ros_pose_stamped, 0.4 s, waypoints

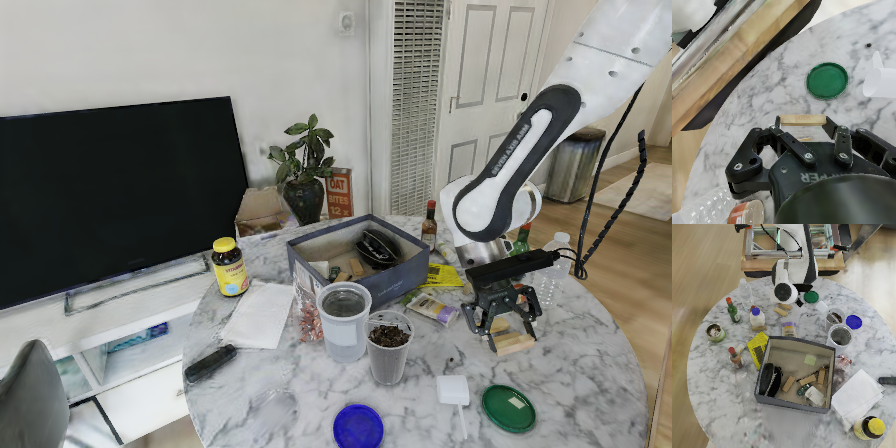R 361 6 54, -55 17 -82, 62 73 -27, 75. Camera 247 571 577, 66 -60 -45, -69 -72 -5
pose: {position: {x: 0.3605, y: 0.0058, z: 0.0542}, orientation: {x: -0.364, y: -0.881, z: 0.030, w: 0.302}}
gripper: {position: 0.0748}

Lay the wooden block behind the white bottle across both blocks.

pose: {position: {x: 0.3724, y: -0.0211, z: 0.0796}, orientation: {x: -0.527, y: -0.797, z: 0.210, w: 0.209}}
gripper: {position: 0.0342}
